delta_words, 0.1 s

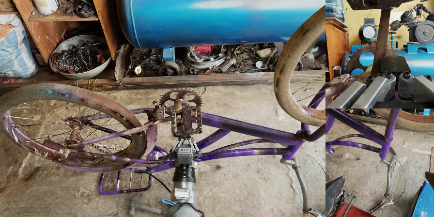R 469 784 373, -27 56 78, 94 -2 34, 101. L -5 749 603, 10 -39 92, 99 1 -11, 0. Camera 1330, -8 75 66, 99 11 0

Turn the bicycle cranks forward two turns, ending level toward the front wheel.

L left 35 up 1 away 3 ccw 9 tipright 1
